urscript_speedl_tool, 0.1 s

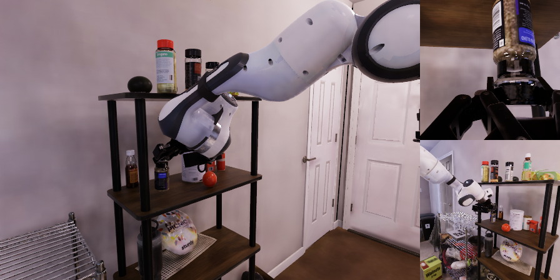R -166 175 785, -63 58 51, -63 -1 -77, 51. Camera 308, 0 14 99, 100 1 0

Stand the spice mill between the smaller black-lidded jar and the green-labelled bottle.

speedl(in_tool([0.050, -0.010, -0.116, 0.02, -0.06, 0.04]), a=5)
rq_move(223)
